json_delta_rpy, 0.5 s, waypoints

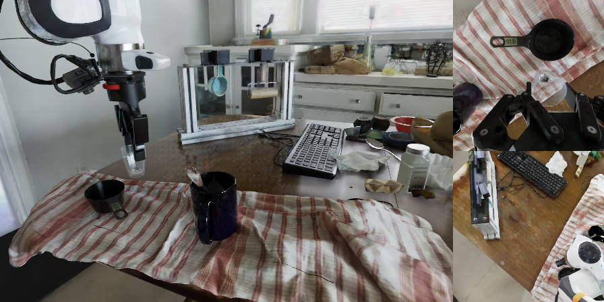R 428 40 121, -3 0 -100, -2 100 0, 51. Camera 290 -533 337, 51 78 -37, 83 -56 -3

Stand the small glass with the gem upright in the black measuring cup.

{"arm": {"position": {"x": -60.2, "y": 12.4, "z": 5.7}, "rotation": {"roll": 0.7, "pitch": -1.5, "yaw": 0.2}, "grip": 0.14}}
